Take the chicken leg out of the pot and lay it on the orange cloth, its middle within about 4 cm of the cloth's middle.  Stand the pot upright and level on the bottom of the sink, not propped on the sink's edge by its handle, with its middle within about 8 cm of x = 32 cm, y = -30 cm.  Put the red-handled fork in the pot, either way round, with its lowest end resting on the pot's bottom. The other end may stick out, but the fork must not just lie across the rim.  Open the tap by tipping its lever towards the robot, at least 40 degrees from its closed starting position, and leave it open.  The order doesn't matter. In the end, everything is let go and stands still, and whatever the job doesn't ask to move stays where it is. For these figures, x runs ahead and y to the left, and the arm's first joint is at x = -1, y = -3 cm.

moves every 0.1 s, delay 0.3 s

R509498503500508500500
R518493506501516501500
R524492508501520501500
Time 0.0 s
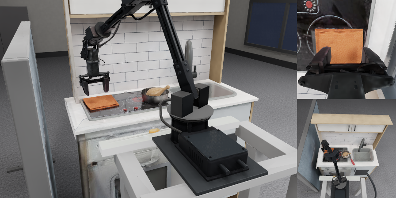C521 R457569446503600499410502456056

R526489511502522502500
R526490511502521502500
R525490510502521501500
R526490511502521501500
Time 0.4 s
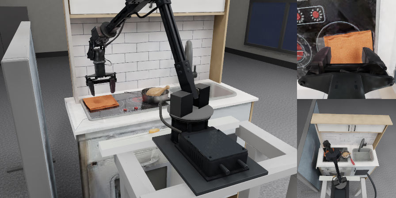C521 R464569447504600498404503473056

R525490511502521502500
R526490510502522502500
R526489510502521501500
R526490510502521501500
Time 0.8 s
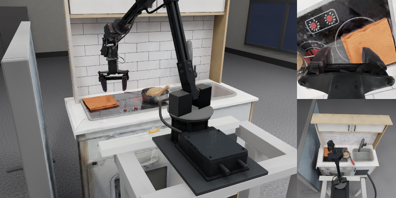C521 R473567450504600498400504501056

R527491510502522501500
R528491510502522501500
R528491510502521501500
R528493510502521501500
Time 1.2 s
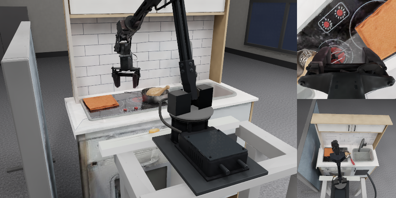C521 R483565453503600498404503529056

R527496509502521501500
R517496507502513501500
R514497506502512501500
R514498506502514501500
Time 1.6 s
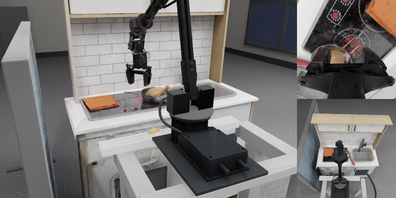C521 R493564456502600498416503555056

R515499506501514501500
R510498504501509501500
R508500502501508501500
R508500503501508501500
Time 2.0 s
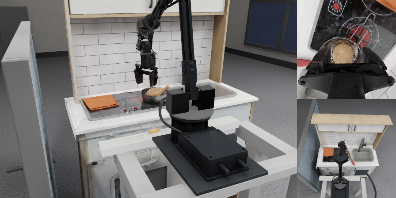C521 R499565458502600499426502568056

R508500503501508500500
R507501503501509501500
R507501503501508501500
R508500503501508500500
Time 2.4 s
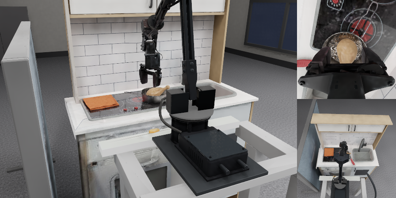C521 R502566459502600499433502574056

R506499503501506501500
R503498502500503501500
R502498502
R501498501
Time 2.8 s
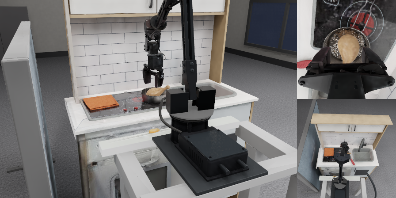C521 R504566460501600501439500580056

R500498501
R501497501
R501498501
R500498501
hold
